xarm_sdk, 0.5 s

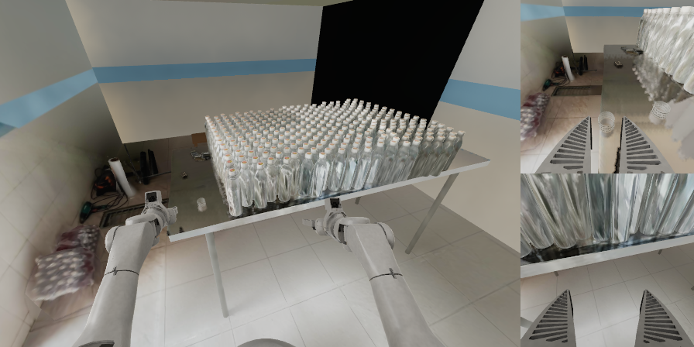R 517 -220 27, 76 1 -66, 2 -100 0, 119. L 544 414 65, 80 24 -55, 29 -96 0, 51. Base. Camera -106 24 675, 84 0 -55, 0 -100 -1
right.set_servo_cartesian([517.4, -219.8, 27.2, 179.6, -49.1, 1.4])
right.set_gripper_position(842)
left.set_servo_cartesian([544.4, 414.3, 65.3, 179.8, -56.8, 16.7])
left.set_gripper_position(359)
base.move(0.0, 0.0, 0.0)

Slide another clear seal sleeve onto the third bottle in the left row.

left.set_servo_cartesian([568.8, 420.4, 34.3, 180.2, -56.9, 16.3])
left.set_gripper_position(330)
